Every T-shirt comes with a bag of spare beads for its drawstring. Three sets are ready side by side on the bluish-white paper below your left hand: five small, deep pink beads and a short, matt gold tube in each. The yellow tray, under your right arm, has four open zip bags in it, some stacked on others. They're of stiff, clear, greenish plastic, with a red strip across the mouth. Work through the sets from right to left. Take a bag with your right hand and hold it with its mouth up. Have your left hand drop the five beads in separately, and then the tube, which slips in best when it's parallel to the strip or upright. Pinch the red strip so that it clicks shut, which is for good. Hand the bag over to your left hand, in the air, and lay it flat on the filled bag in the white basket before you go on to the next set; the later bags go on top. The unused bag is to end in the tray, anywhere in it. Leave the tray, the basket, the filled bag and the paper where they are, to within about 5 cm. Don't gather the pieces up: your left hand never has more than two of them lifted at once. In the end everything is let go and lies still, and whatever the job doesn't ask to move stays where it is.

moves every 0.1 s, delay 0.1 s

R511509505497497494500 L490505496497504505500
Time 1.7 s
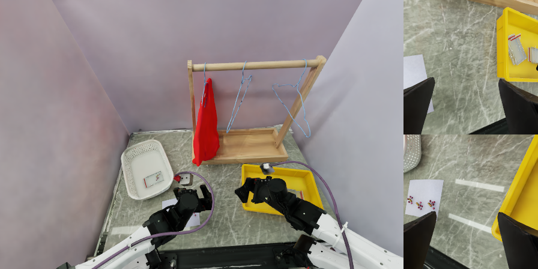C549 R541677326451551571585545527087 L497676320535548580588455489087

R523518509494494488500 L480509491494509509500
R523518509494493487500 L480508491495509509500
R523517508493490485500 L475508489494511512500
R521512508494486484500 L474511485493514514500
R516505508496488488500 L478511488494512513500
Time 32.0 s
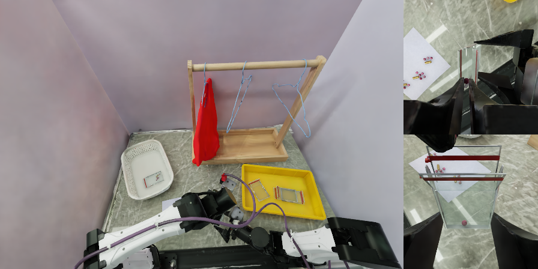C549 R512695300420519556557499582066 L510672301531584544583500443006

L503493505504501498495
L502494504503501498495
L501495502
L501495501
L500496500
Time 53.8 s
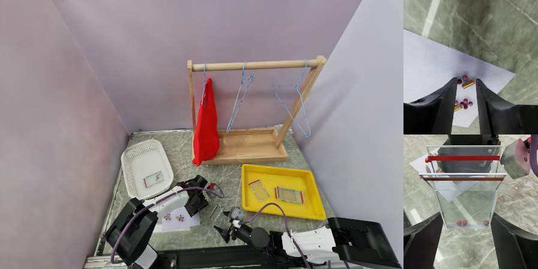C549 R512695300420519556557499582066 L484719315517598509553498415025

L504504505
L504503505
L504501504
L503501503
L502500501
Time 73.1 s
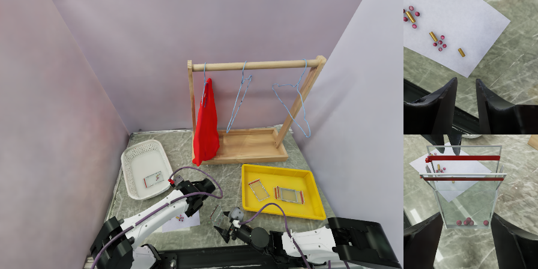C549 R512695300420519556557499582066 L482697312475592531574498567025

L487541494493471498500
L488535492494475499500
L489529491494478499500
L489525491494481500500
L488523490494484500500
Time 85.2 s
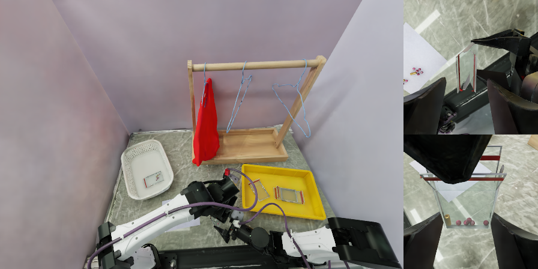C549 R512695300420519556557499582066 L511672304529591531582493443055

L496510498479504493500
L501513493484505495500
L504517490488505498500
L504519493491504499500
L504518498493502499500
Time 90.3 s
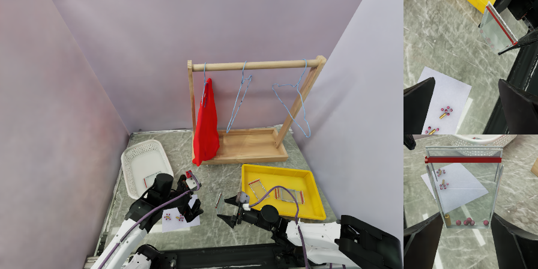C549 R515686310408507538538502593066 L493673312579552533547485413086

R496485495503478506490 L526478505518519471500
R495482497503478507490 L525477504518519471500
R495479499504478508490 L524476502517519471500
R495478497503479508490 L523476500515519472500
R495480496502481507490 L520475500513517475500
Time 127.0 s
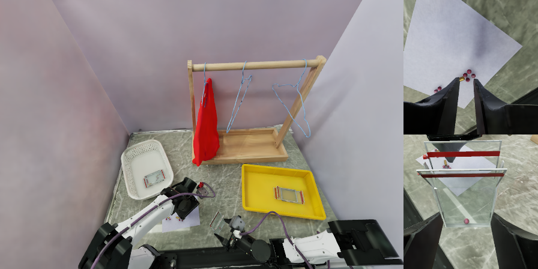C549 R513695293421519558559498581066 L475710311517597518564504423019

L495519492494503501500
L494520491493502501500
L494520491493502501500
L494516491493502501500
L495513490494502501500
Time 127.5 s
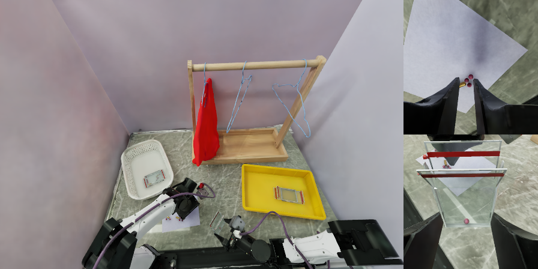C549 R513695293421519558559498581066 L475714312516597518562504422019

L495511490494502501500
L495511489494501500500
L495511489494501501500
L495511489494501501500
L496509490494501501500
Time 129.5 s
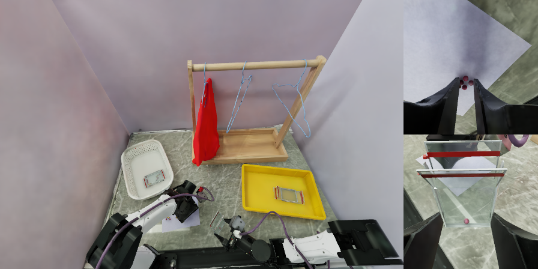C549 R513695293421519558559498581066 L473719308515598511561499421019

L504504504
L503503503
L503503503
L503502503
L503502504
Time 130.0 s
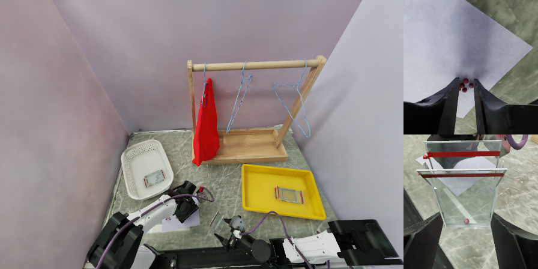C549 R513695293421519558559498581066 L473720309516598511561499421019

L503501503
L502501502
L502500501
hold
hold
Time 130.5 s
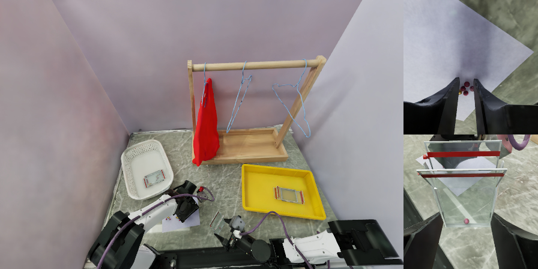C549 R513695293421519558559498581066 L474720310516598512561500421019

hold
hold
L499500500500499500481
L499500500500499500481
L499500500500500500490
L500500500500500500495
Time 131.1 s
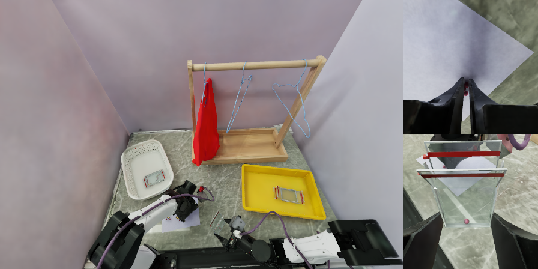C549 R513695293421519558559498581066 L474720310516598512561500421006

L500500500500500500495
L500500500500500500495
L501477500501499499495
L503454499502497497495
L507433498504495494495
L512419499507493492495
L512420493505492492495
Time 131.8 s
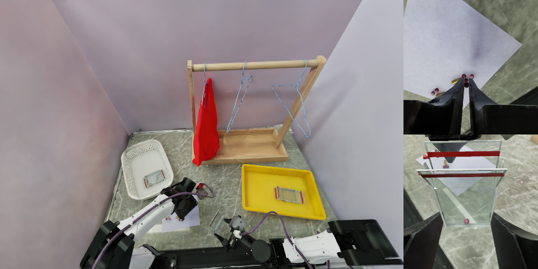C549 R513695293421519558559498581066 L475708311520596518564501423006

L509425487502491494495
L509429484502490495495
L511430484503489494495
L521436480505488494495
L530442478506487493495
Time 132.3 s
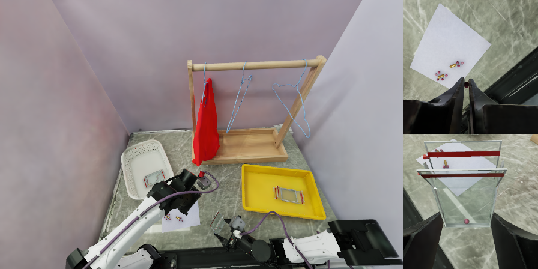C549 R513695293421519558559498581066 L483680309529591528570501428006

L535462477505487494495
L536479481505486494495
L533492487504486496495
L523495496504487497495
L524493501506488495495
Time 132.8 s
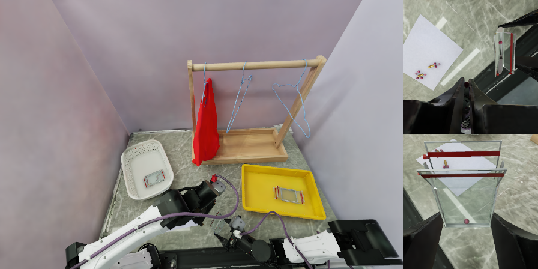C549 R513695293421519558559498581066 L498671299531589534573500432006

L524490503507489493495
L527489502508492493495
L526490502507493493495
L523489505507494493495
L517488508506494493495
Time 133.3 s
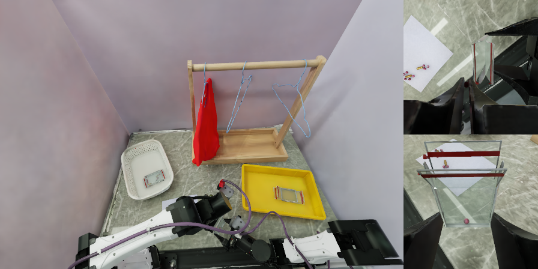C549 R513695293421519558559498581066 L505673295530587539578501437006

L515488508506495494495
L514489507505496494495
L515490505505496495495
L516491505505497495495
L516492505505497495495
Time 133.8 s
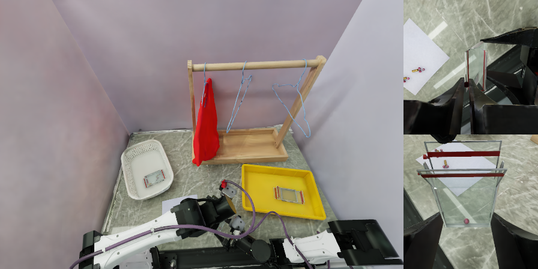C549 R513695293421519558559498581066 L508673295530586542580501440006

L514491506505497495495
L511489506505497495495
L508489507504497495495
L507489508504497496495
L506489508504498496495
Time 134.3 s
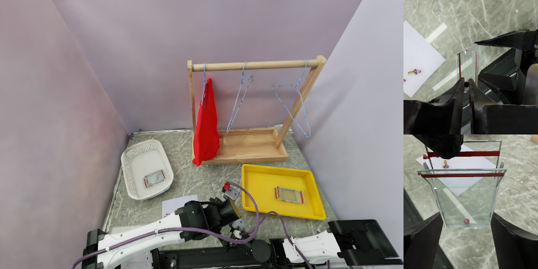C549 R513695293421519558559498581066 L511674294530585543581501441006

L506489507504498496495
L505490506503499496495
L504492505502499497495
L502495503
L500497502
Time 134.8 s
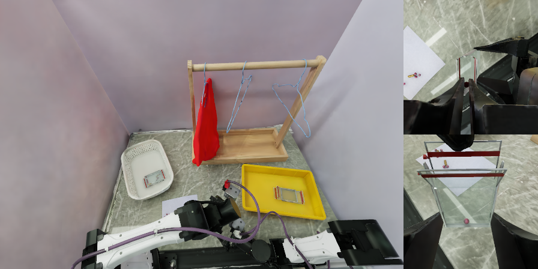C549 R513695293421519558559498581066 L512672296532583546581500442006

hold
hold
hold
L499495500500500500514
L499490500500500500509
L484490504498505502507
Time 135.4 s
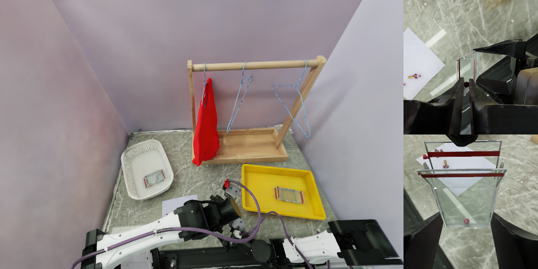C549 R513695293421519558559498581066 L513670296533582547581500442011

L468494507496510505500
L452501508494514508500
L460503500495514507500
L460511494493519509500
L461518493492523510500
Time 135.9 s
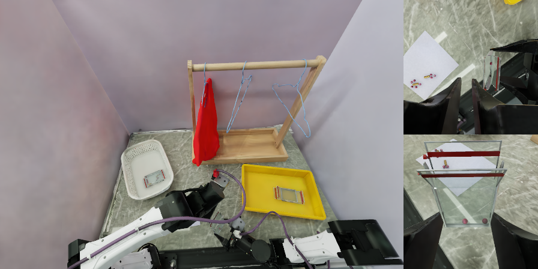C549 R513695293421519558559498581066 L503664303536581546579499439014

L459522496491523511500
L458526496491525511500
L461529493490528510500
L470529490491526509500
L474536489490527509500
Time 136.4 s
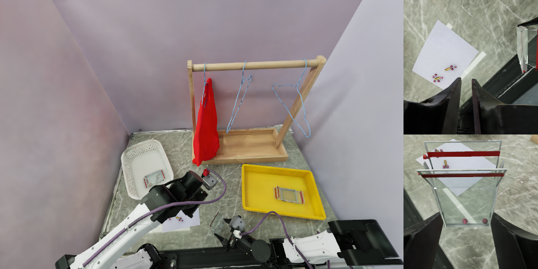C549 R513695293421519558559498581066 L488670307534587534568503426014

L479540487491528508500
L482539488491525507500
L486543489492524506500
L493544491493524505500
L494551492493524505500
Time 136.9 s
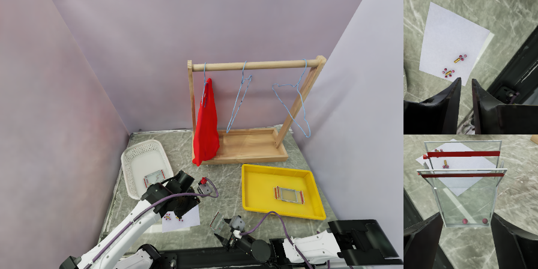C549 R513695293421519558559498581066 L479682306531593521549503413014

L495553494494523505500
L496552496495522504500
L497550496496521503500
L500538496496517502500
L500534495496515501500
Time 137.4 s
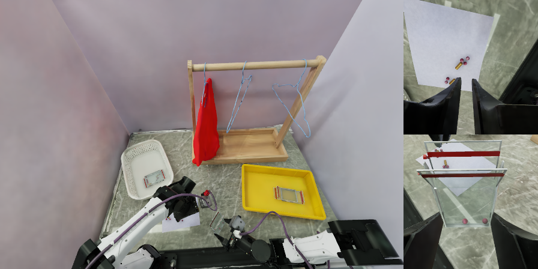C549 R513695293421519558559498581066 L476700306524597509528502404014

L500529495497514501500
L498530492496513501500
L496529491495512502500
L497525491495510501500
L497519491495508501500
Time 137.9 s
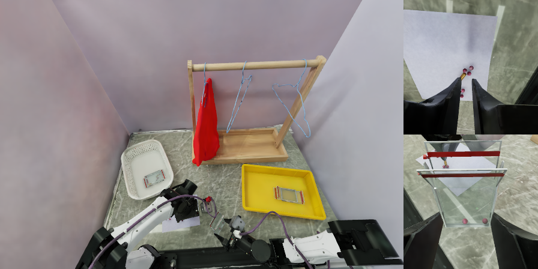C549 R513695293421519558559498581066 L475709307522597507516503401014

L497517490495506501500
L496516489495506501500
L495518487495506501500
L494519486494506502500
L494519487494506502500
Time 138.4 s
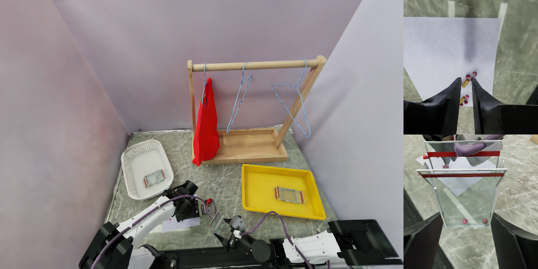C549 R513695293421519558559498581066 L476712308522597506511504401014

L495516488494505502500
L495513487495504502500
L495510487495503501500
L494509486495503501500
L494509485494503501500
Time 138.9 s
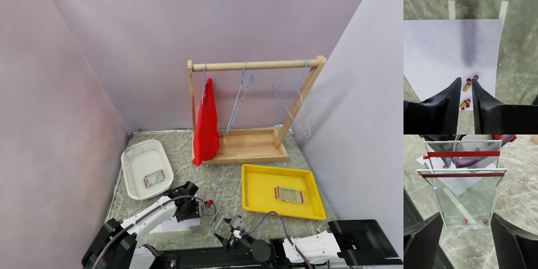C549 R513695293421519558559498581066 L475714308521598506508504400014

L494509485494503501500
L495507487494502501500
L498504490495502500500
L499502493496501500500
L499501494497500500500
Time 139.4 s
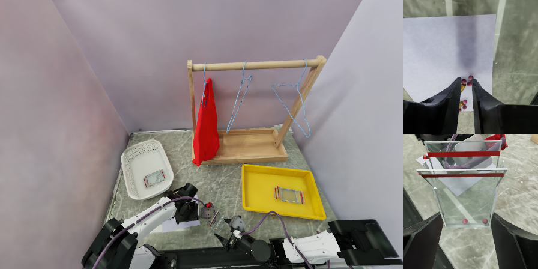C549 R513695293421519558559498581066 L474716306520598503506502400014

L499501495
L499501497
L499500498
hold
hold
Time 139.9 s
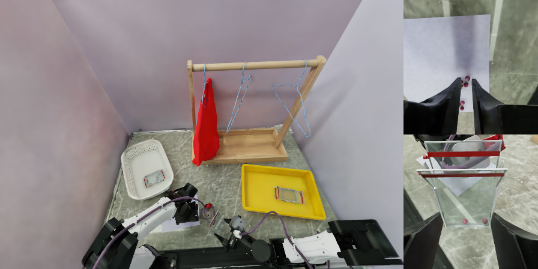C549 R513695293421519558559498581066 L474717305521598501506500400014

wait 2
L500503500
L499506500
L499506500
L501506502
L503507505
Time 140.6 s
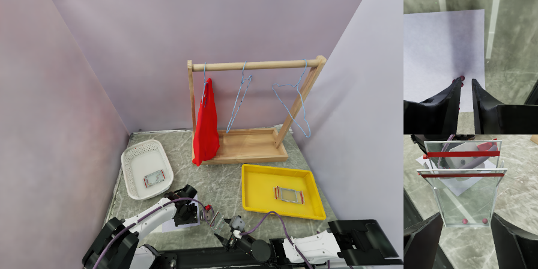C549 R513695293421519558559498581066 L473718303519598499506497400014

L504506506
L504505506
L504504506
L504504506
L504504506
L504504506
L504504505
L504504506
L504504506
L503498505
L504491506
L504491506
L504492506
L504492507503500498500
L505492507503500498500
L504492507503500498500
L505492507503500498500
L504492507503500498500
L504494506503500498500
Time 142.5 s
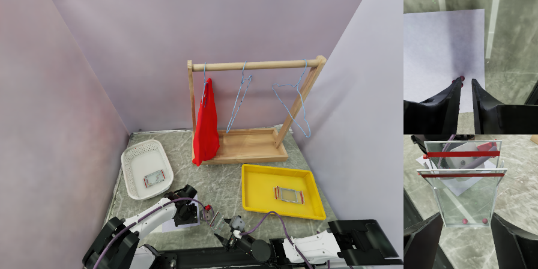C549 R513695293421519558559498581066 L473718303520598499506498400014

L503497504
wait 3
L500503501
L501506501
L500506501
L500509501
L500512501
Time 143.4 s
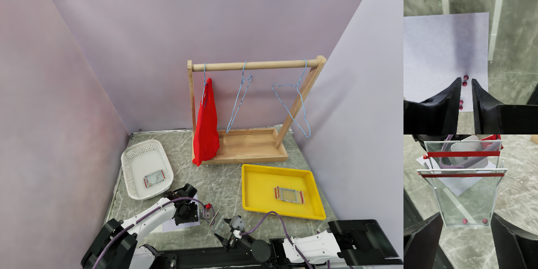C549 R513695293421519558559498581066 L474717304521598501506500400014

L500512501
L499511499
L498510498
L497510497
L497510496
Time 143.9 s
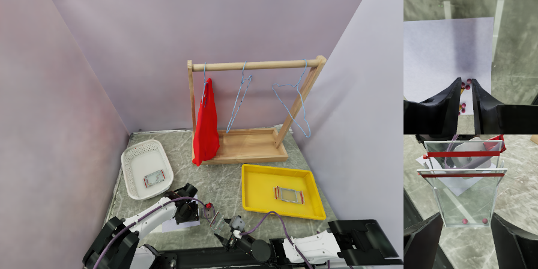C549 R513695293421519558559498581066 L475717306522598502506501400014

L497510495
L497508496
L498504498
hold
hold
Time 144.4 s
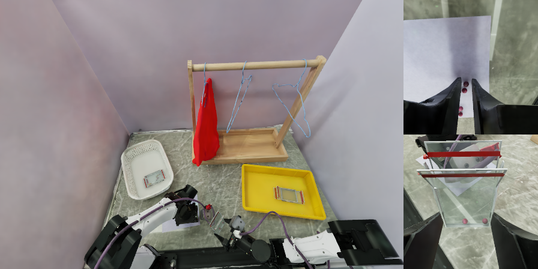C549 R513695293421519558559498581066 L474720304521598501506499400014

hold
hold
L500500500499500501486
L500500500499500501486
L500500500499500501493
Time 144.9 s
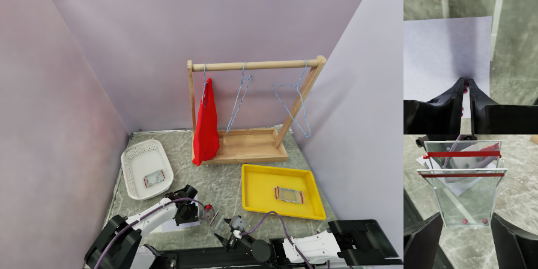C549 R513695293421519558559498581066 L474720305521598501506499400006

L500499500500500500495
L500499500500500500495
L500499500500500500495
L502476500500495498495
L503452499500490496495
L509429499501482492495
L512418497502477489495
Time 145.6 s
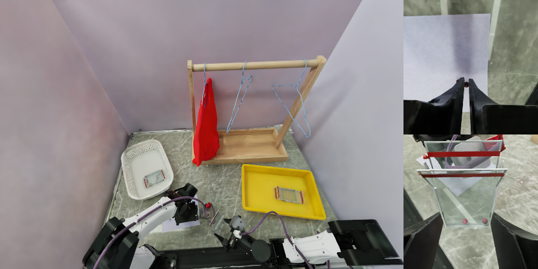C549 R513695293421519558559498581066 L475714305522598502510500400006

L512419491500474488495
L509425485497472490495
L512431482497472490495
L517433482498472490495
L524442481500472490495
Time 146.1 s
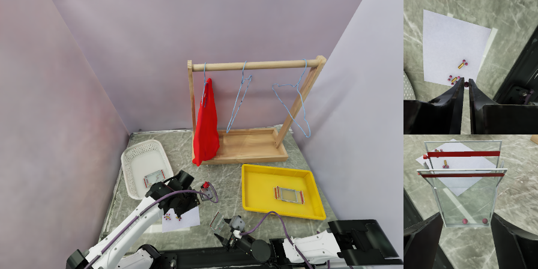C549 R513695293421519558559498581066 L481684307534593517539502408006

L529449483502470490495
L534467484503471492495
L538480487505471492495
L539489492505472493495
L529492500506478493495
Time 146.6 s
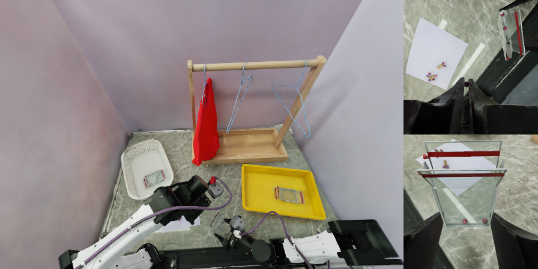C549 R513695293421519558559498581066 L494670298536590526560500420006

L530491506507480492495
L529489508509482491495
L531490505509484491495
L531491504508487491495
L526490506508487491495
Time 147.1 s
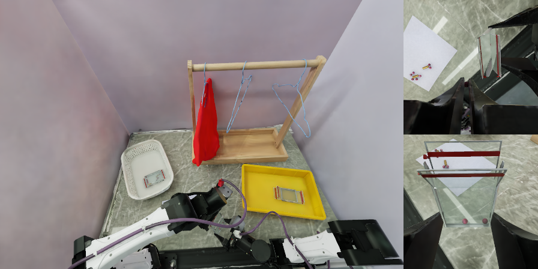C549 R513695293421519558559498581066 L502672296531589534572501431006

L520488508507490491495
L518488507507492491495
L517489507507493492495
L518490506507493492495
L519492505507493493495
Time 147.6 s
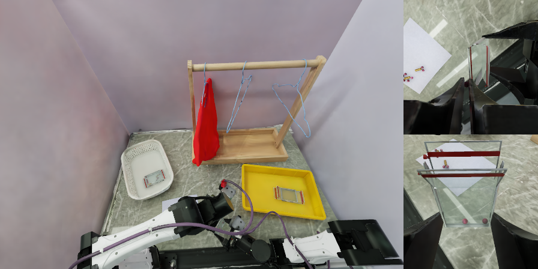C549 R513695293421519558559498581066 L506673296530587539578501437006

L519492505506494493495
L517492505506494493495
L514490506506495493495
L512488507506496493495
L510488507505497493495
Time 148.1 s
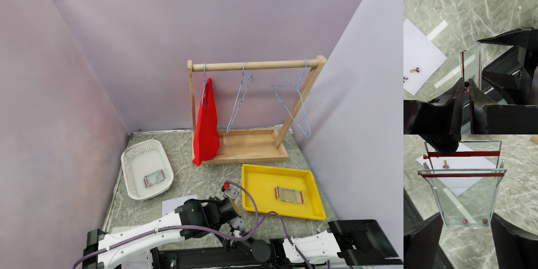C549 R513695293421519558559498581066 L509674295529586542580502440006

L510488507505498494495
L509488506505498494495
L509488506505498494495
L508489505504498495495
L506491504503499496495
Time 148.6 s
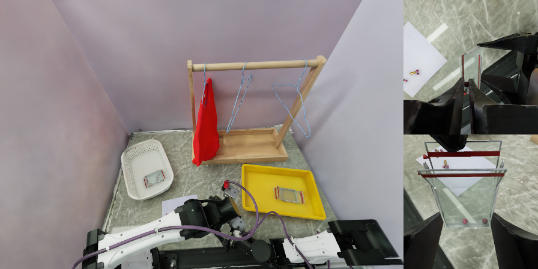C549 R513695293421519558559498581066 L510673296530585544581501442006

L504494502502499497495
L501498501
hold
hold
L498500498
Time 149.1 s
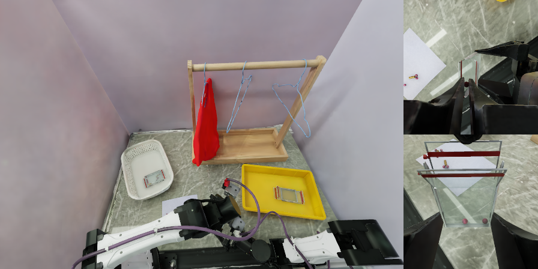C549 R513695293421519558559498581066 L512671297532582547582500443006

L498500498
L498500499
L498501499
L498502499
L499502499
L498502499
L498502499
L499502499
L499502499
L499502500
L499502499
L498502499
L499496499500500501514
L499491500500500501514
L485490505498503502513
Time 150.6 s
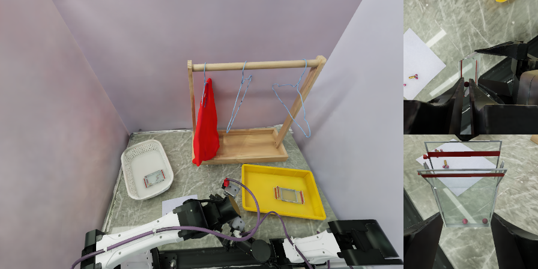C549 R513695293421519558559498581066 L512671297533582547582500443012

L472489511497505502500
L462492514495508503500
L455496515495510505500
L454504511494514507500
L457510508492516509500
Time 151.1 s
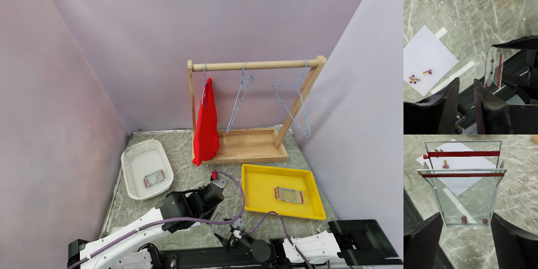C549 R513695293421519558559498581066 L501666302533583544581499442019

L459518507492517509500
L462522506491518508500
L464526504491519508500
L471531503492519507500
L478537502493520506500
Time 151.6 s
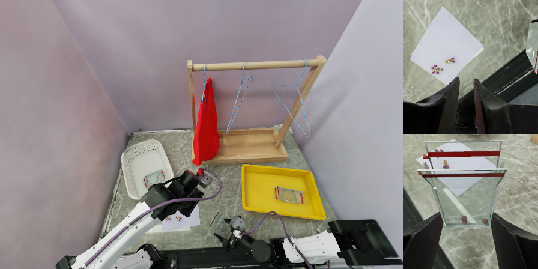C549 R513695293421519558559498581066 L484673307528590534575502434019

L482540501493519505500
L489541504495518503500
L495541507497516502500
L499543508497515501500
L500545508497514502500
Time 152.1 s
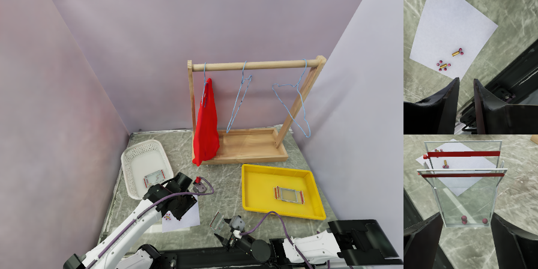C549 R513695293421519558559498581066 L475689306523595520563501422019

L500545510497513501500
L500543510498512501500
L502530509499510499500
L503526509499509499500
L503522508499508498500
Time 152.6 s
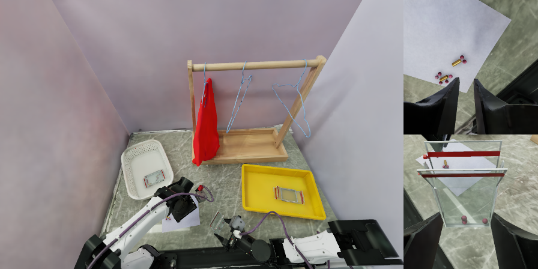C549 R513695293421519558559498581066 L472704307519597513553501415019

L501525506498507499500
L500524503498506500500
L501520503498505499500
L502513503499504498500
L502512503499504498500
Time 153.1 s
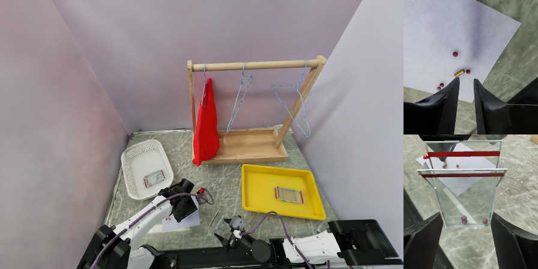C549 R513695293421519558559498581066 L472711308518598511549501413019

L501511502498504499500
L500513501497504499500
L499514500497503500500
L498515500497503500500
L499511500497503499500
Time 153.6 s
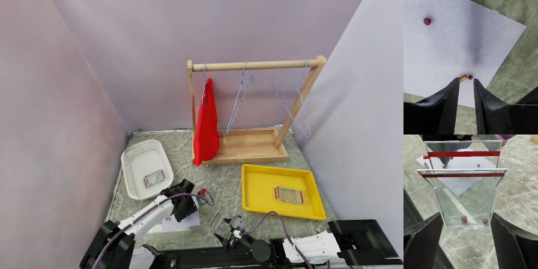C549 R513695293421519558559498581066 L472714309517598511546502411019

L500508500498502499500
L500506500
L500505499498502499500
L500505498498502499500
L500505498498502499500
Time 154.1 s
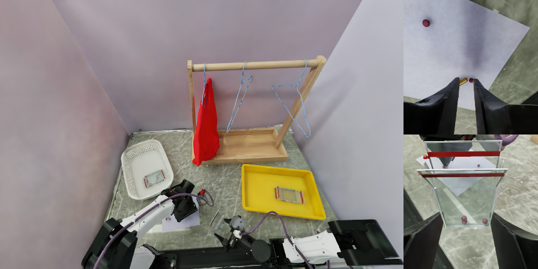C549 R513695293421519558559498581066 L472716309517598511546502411019

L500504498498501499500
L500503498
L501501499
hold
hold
